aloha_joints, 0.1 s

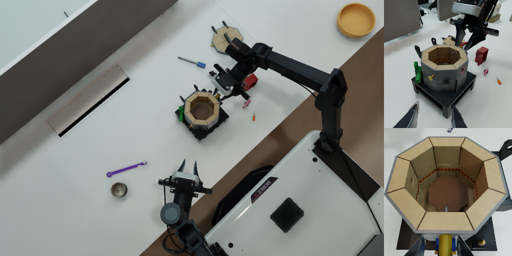R joints 11 114 98 -57 -48 -71, 407 -98 142, 2 77 -64, 100 -4 -1, 33. L joints -5 54 32 6 48 15, 291 154 223, 58 -79 -20, -81 -59 -2, 33. Camera 204 200 1200, 17 -13 -98, -69 -73 -2
[-0.082, 0.940, 0.562, 0.104, 0.836, 0.269, 0.38, 0.189, 1.994, 1.705, -0.990, -0.845, -1.233, 0.37]

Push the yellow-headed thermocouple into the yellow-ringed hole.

[-0.082, 0.940, 0.562, 0.104, 0.836, 0.269, 0.38, 0.136, 1.957, 1.738, -1.116, -0.819, -1.308, 0.38]
